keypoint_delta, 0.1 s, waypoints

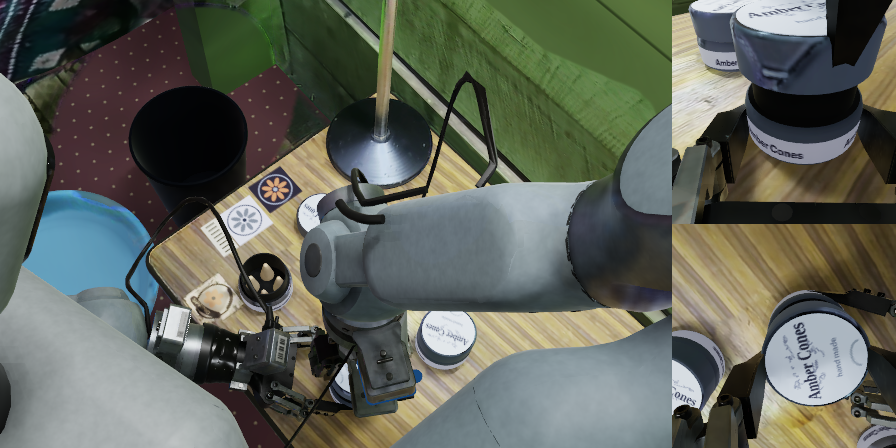R 26 897 270, 0 100 1, -98 0 -22, 60. L 25 948 271, 96 28 -10, -10 0 -99, 62. Camera 960, 0 89 45, 100 0 0

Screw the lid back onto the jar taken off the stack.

R500506500494500498506500502 L500501501500498507500498489
